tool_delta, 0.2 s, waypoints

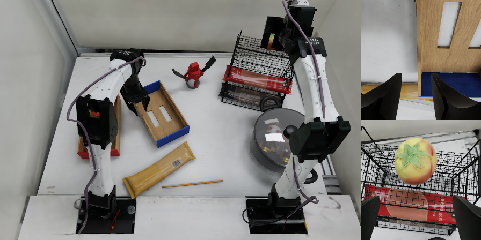R 356 628 680, 14 50 86, 99 0 -16, 87. L -158 846 523, 0 100 -4, 87 2 49, 37. Camera 951, 1 87 49, 100 -1 0

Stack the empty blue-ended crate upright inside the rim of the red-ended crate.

R502500499501501501501 L499504497497503502501
